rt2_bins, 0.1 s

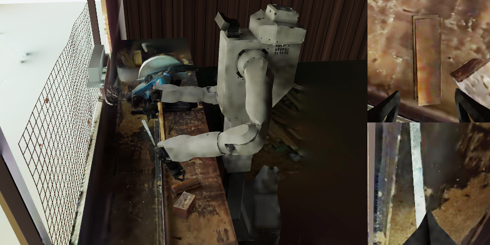R 558 -216 92, 24 1 -97, 95 21 24, 0. L 404 375 133, -36 -12 -93, -33 94 0, 62. Camera 515 1646 1337, -9 -82 -56, -99 10 0

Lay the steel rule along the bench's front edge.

0 129 128 127 129 127 128 255 128 128 128 128 128 128 75
